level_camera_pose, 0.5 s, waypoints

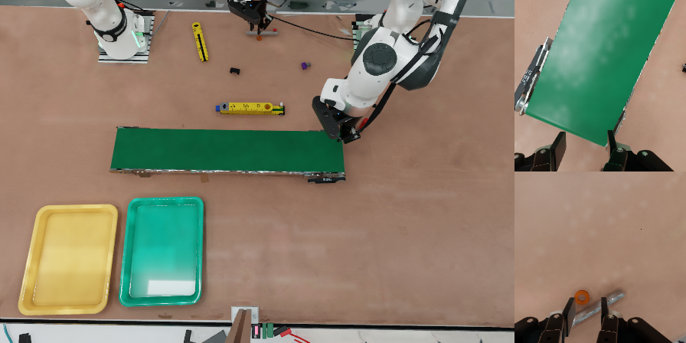R 5 981 925, -1 100 2, -85 -2 53, 32. L 259 874 422, 0 100 0, -40 0 92, 49. Camera 1036, 1 95 32, 100 -1 0
R501745481499600502415498553032 L565718355500600500460500592049

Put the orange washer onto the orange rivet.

R504748480500600500415500553032 L565718356499600500460500592049
